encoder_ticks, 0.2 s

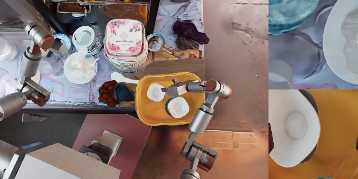R joints 139 -82 -92 -58 41 113 -31, 520 -223 83, -12 51 -85, 62 -63 -46, 67. L joints -115 -88 104 -107 -12 131 -20, 466 413 116, -3 -3 -100, 1 -100 3, 84. Camera 308 -109 1258, 11 5 -99, 39 -92 0
3631,1120,996,1386,2513,3332,1693,67,745,1047,3229,830,1907,3538,1817,84

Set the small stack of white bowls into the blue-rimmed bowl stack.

3622,1121,993,1396,2512,3316,1683,35,745,1047,3229,830,1907,3538,1817,84
